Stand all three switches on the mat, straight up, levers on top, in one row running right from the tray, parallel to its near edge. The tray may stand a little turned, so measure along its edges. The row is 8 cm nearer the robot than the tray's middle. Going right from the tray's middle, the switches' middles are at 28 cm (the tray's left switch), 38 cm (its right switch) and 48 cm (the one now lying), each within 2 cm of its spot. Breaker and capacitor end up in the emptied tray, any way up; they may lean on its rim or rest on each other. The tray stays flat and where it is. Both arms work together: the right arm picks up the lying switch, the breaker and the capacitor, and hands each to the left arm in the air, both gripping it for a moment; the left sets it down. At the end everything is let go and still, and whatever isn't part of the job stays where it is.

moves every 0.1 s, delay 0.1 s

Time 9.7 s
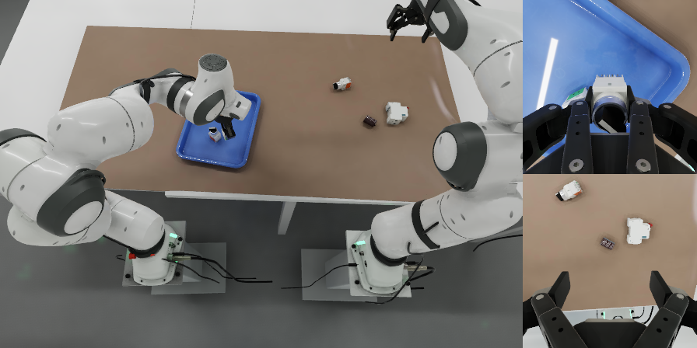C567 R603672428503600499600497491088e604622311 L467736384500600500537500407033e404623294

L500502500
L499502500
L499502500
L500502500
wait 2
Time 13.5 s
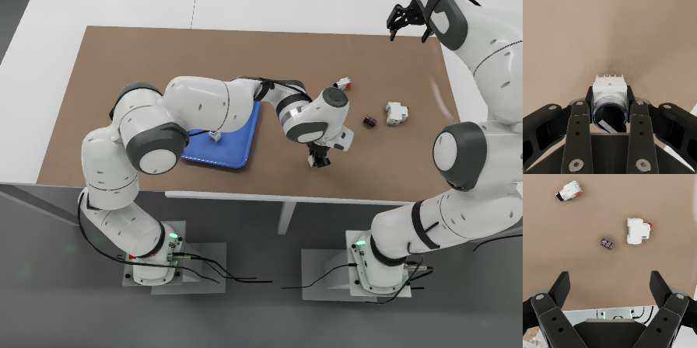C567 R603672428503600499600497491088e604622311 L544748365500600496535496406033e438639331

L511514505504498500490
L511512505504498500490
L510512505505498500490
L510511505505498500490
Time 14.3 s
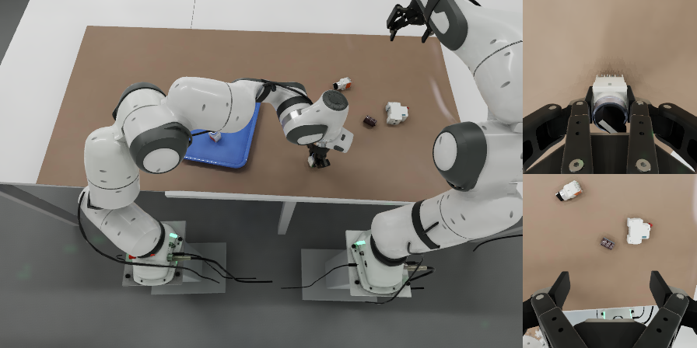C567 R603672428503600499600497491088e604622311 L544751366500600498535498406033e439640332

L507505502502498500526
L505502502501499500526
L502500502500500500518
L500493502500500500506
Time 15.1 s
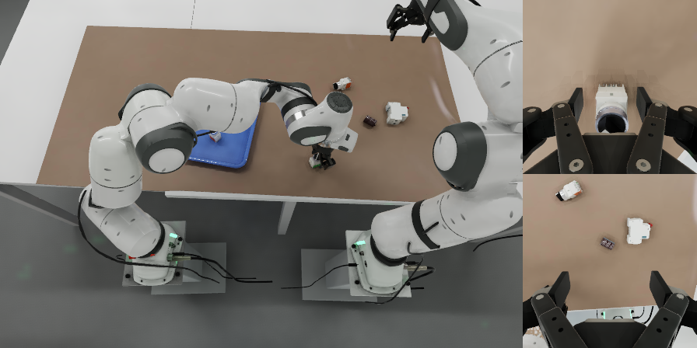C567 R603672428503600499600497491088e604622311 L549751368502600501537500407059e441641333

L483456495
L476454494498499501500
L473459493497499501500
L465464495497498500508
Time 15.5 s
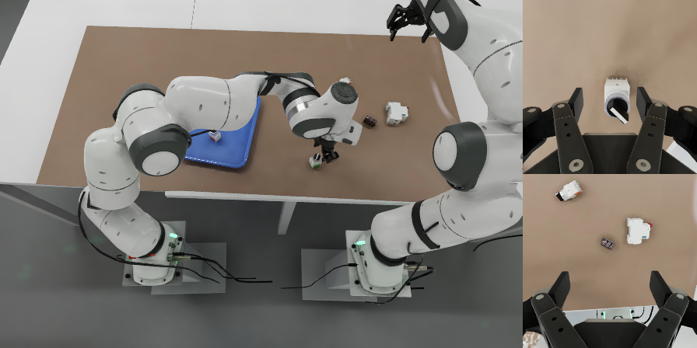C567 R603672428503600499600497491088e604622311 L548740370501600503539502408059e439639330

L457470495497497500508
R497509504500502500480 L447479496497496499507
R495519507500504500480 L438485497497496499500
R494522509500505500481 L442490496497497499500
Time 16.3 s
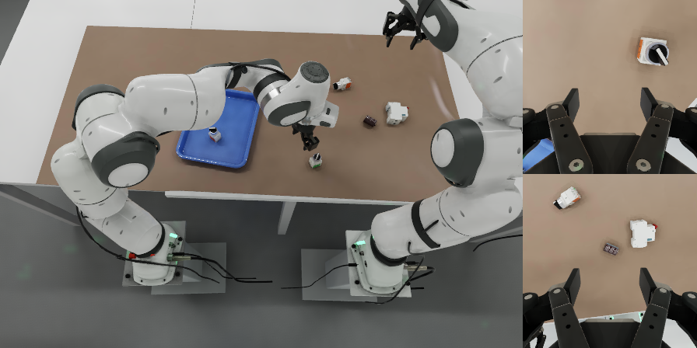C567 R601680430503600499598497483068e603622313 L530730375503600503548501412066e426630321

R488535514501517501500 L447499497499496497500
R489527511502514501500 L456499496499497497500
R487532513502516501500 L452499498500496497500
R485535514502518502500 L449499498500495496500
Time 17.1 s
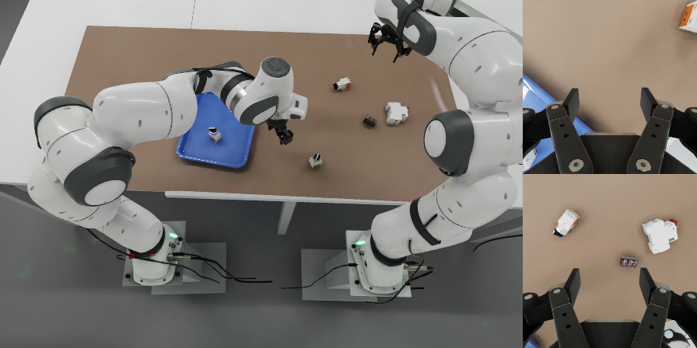C567 R597699438503600498588496452068e602624320 L509731380506600504558500418066e415625309

R486532513501516502500 L453500497500496496500
R485535515501518502500 L450500498500495496500
R487527512501515502500 L458500496500497497500
R486532514501516502500 L454500497500496496500
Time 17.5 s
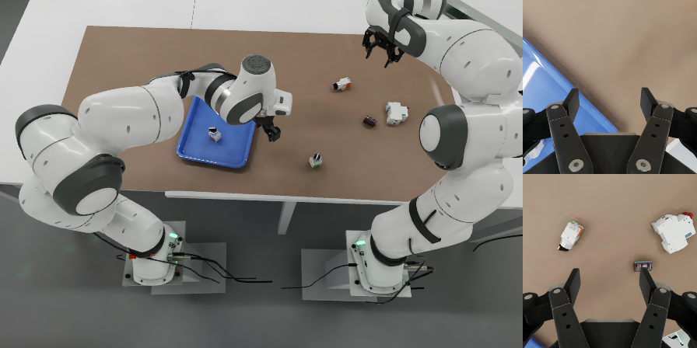C567 R595708441503600498579497439068e601626324 L499731383508600504562499422066e411623304

R485536515502518502500 L451500497500495496500
R487528512502515502500 L459500495500496496500
R486532513501516502500 L455500497500496496500
R485535514501518502500 L452500497500495495500
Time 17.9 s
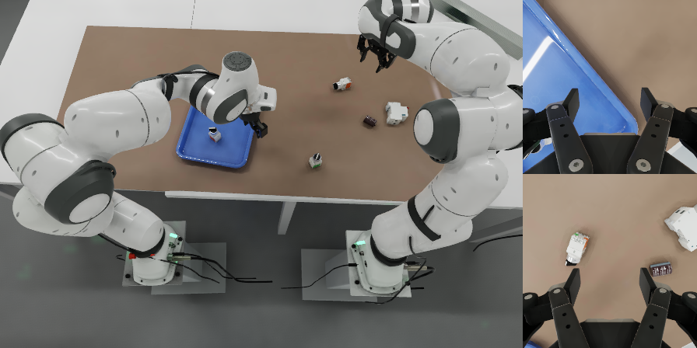C567 R593717445503600499569497428068e600627328 L490731385509600505566498425066e408623300

R487527512501515502500 L461501495500497496500
R486532514502516502500 L456501496500496495500
R485535516502519502500 L453501497500495495500
R487527513502515502500 L462501495500496496500
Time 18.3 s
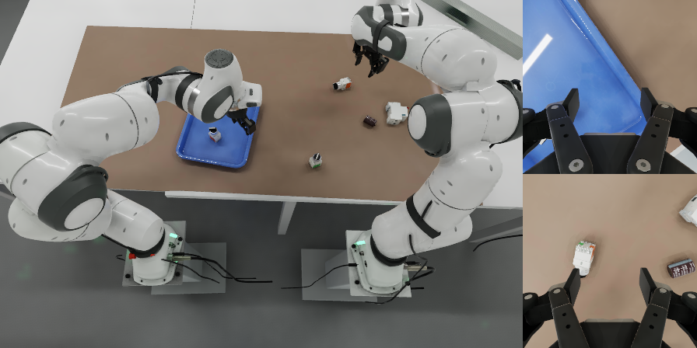C567 R590727448502600499556498417068e599630333 L479731388511599505570496429066e405623296

R487531514501515502500 L457501496501496496500
R487531515501514502500 L459501495501496495500
R489526514501512502500 L463501494501497495500
R490522514501509502500 L464501494500497495500
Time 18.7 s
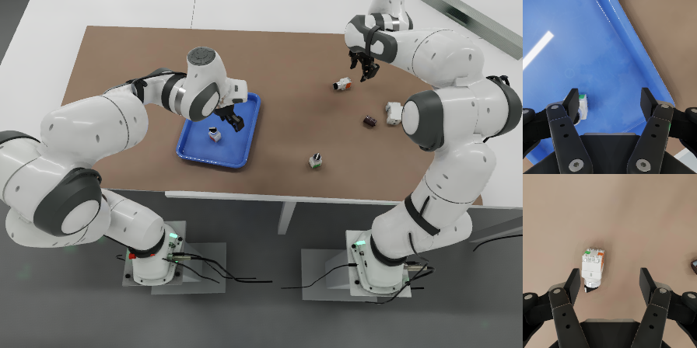C567 R588735451502600499544498410068e598633338 L470731391512599506573495432066e403623293

R491517513501506502500 L468500493500498496500
R492512513501505502500 L471500493500499496500
R492509512501504501500 L475500492500499497500
R493508512502503501500 L478500491500500497500
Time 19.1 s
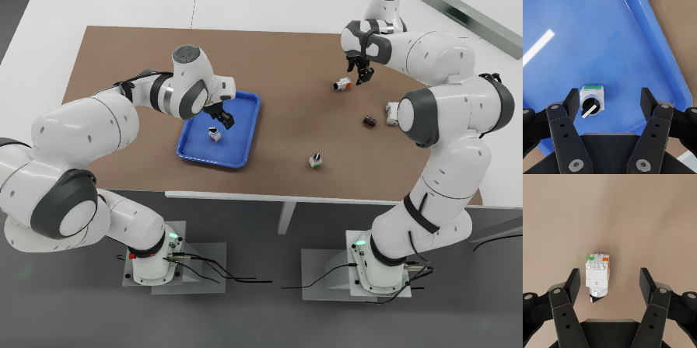C567 R586741452501600498538498408068e597635341 L462732393513599506575494435066e401623291

R493506511502502501500 L482500489500500497500
R494504510 L483500489500501497500
R495502508 L483500488500501497500
R496500508 L483500489500501497500
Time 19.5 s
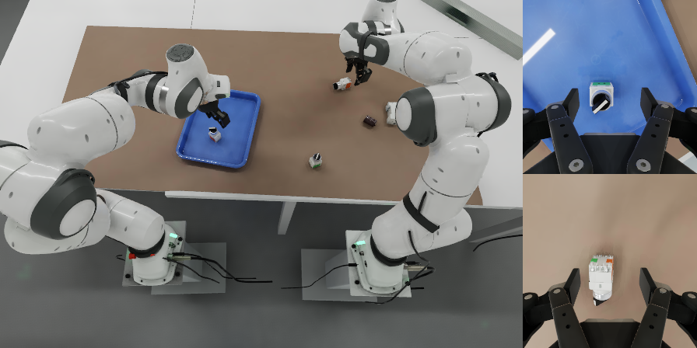C567 R585743454501600499537498407068e596636342 L458732394513599506576494435066e400623290

R496500508 L482500489500501497500
R496500508 L485500488500501497500
R496501506 L488500487500501497500
R497501504 L491500486
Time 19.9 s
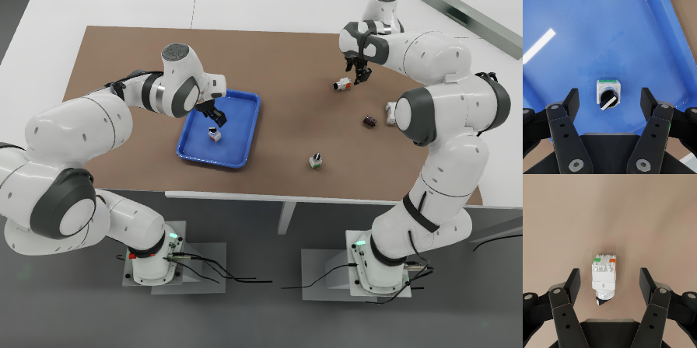C567 R585743455501600500536499407068e596636343 L455732395514599506576494436066e399623290

R499501503 L492500486
L493499488
L495498491
L498497495
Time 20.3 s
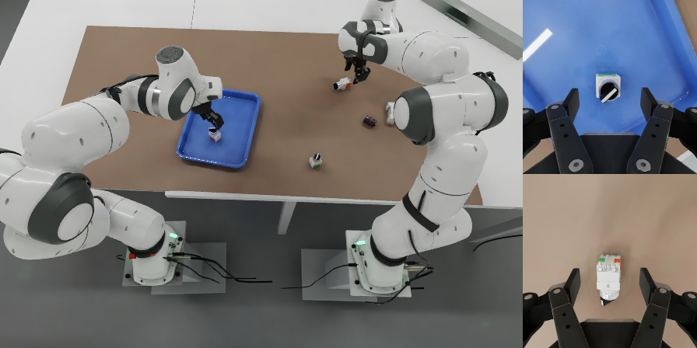C567 R584744456500600500536500407068e596637343 L453733393516599505576492435066e399623288

L501498498
L502499500
L502501502
L501501502
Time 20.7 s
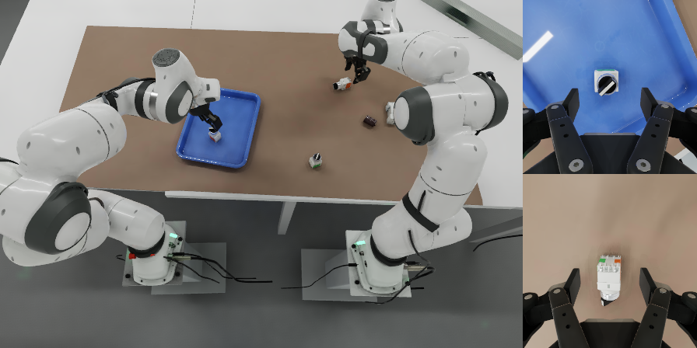C567 R584744456500600500536500407068e596637344 L453731391516598507575492435066e398624284

L501501503
L501501503
L501501503
L502501502
L502501502
L502501502
R500505498 L502504502499500502500
R500511498 L501508502498500504500
R499519498 L501513502496501509500
R499526499 L499517502494501513500
R499527499 L498521503494501515500
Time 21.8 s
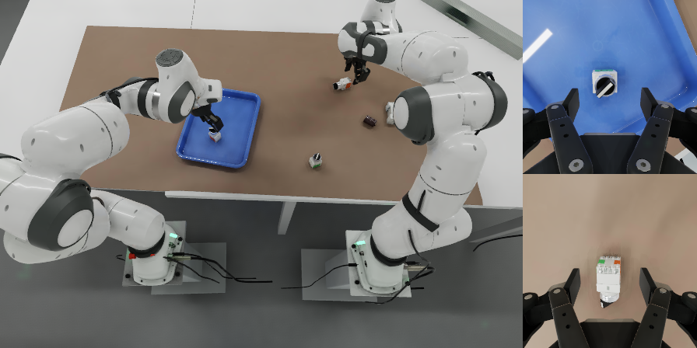C567 R584745456500600500536500407068e596637344 L453733391515599506575492434066e399624286

R499526499 L497524505495500514500
R499520499 L497529506497499511500
R499516498 L496533505499499508500
R498512498 L495531505500499505500
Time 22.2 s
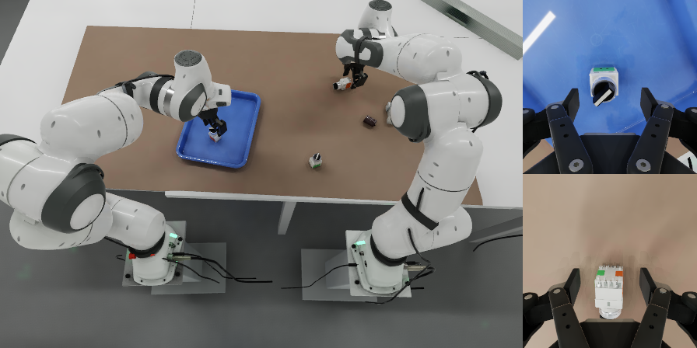C567 R584752456501600499535499406068e595639347 L454740390504600499574496433066e404623294

R498510498 L496528506502499504500
R498509498 L495523505503499504500
R499508498 L495519504503499504500
R499507498 L495514503503499503500
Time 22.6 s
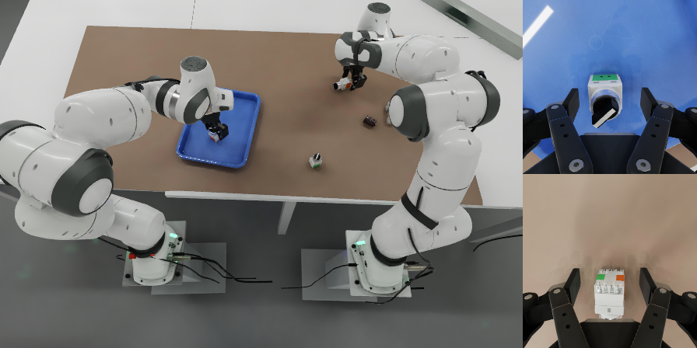C567 R584754456501600499535499406068e595640347 L454747391503600497574496433066e406623300

R499505498 L495511503503499503500
R499504498 L495509503503499503500
R499504498 L495508502503499503500
R499503498500500501460 L495507502504499503500
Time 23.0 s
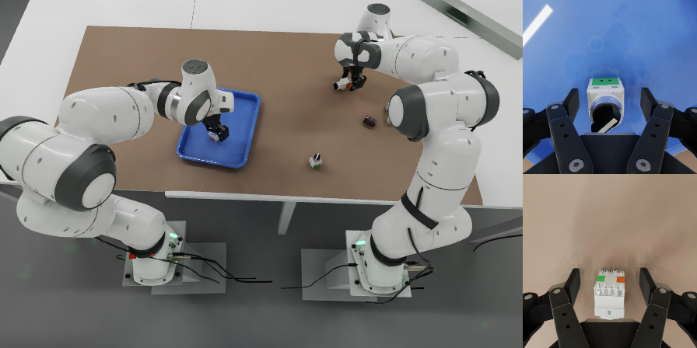C567 R584755456501600500535499406068e595640348 L454750391503600497574496433066e406623303

R499501498500500501460 L495505502504499503500
R499499499500499500460 L495504502504499503500
R499498499500499500460 L495504502503499504500
R499497499500499500463 L495503502503499504460
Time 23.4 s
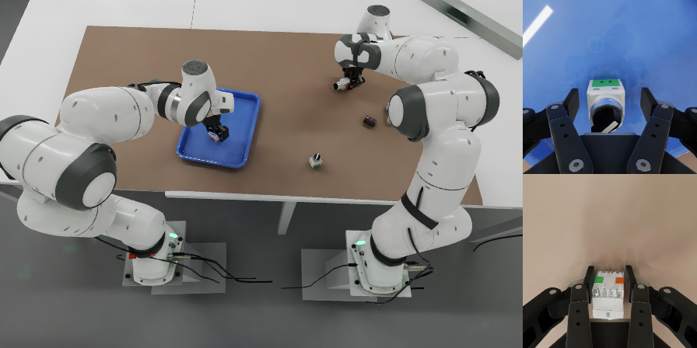C567 R584756456500600500535500406035e595640348 L454751391503600497574496433066e407623303

R500497499500499500467 L496502501503499503460
R500496499500499500467 L497501500502499501460
R500496499500499500467 L498499500501500501460
R500489499 L498498500500500500462
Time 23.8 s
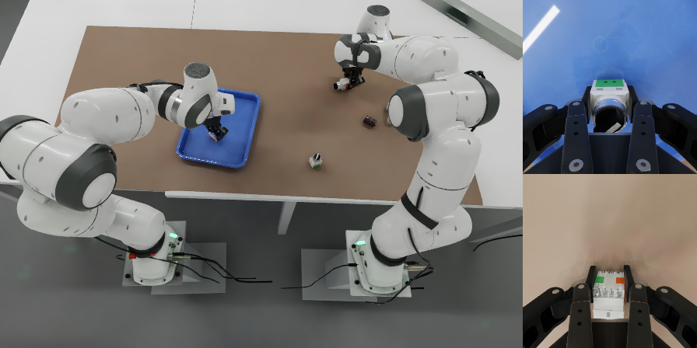C567 R584756456500600500535500406033e595640347 L453752392500600500575500434038e407623303

R500481499 L498498500500500500463
R500467499 L498497500500500500463
R500453499 L498497500
R500458497 L498497500
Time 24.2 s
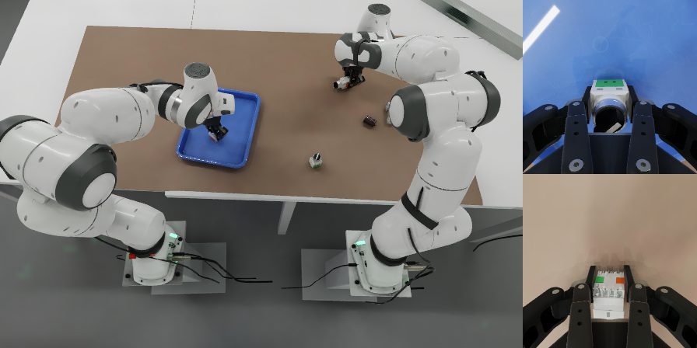C567 R584753456500600501535501406033e595639347 L453752392500600500575500434038e407623303

R501460496 L498489500
R502466495 L498482500
R502476496 L498474499
R503483496 L498468498
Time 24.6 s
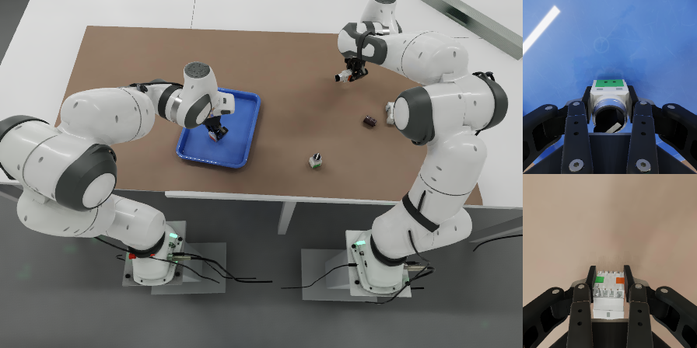C567 R583744456499600502535502406033e596637344 L453752392500600500575500434038e407623303

R503488496 L498466497
R503490496 L498468497
R503490496 L498472496
R503490496 L499476496
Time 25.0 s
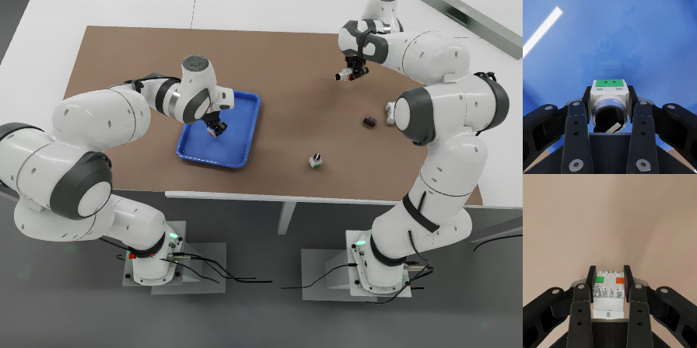C567 R583742456499600501535502406033e596636343 L453745393500600501575501434038e405623299

R503491497 L499479495
R503493499 L500480495
R503496499 L500481495
R503499500 L500481495
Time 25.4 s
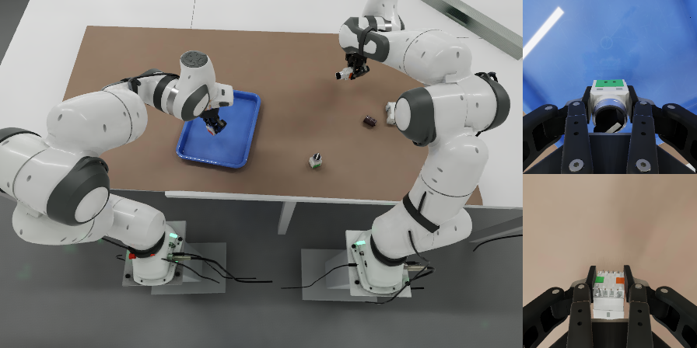C567 R583740456499600500535500407033e596636342 L453741393500600501575501434038e405623296

R503501500 L500483495
R503502500 L500486495
R502502500 L500488495
L501490495
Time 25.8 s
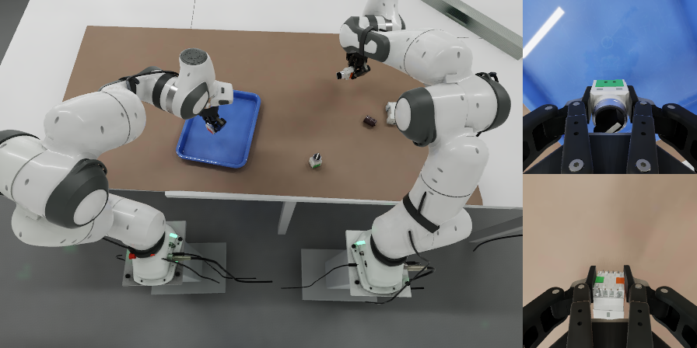C567 R584740456500600500536500407033e596636342 L453739393500600501575501434038e404623295

L501490495
L501490495
L501491496
L502493496
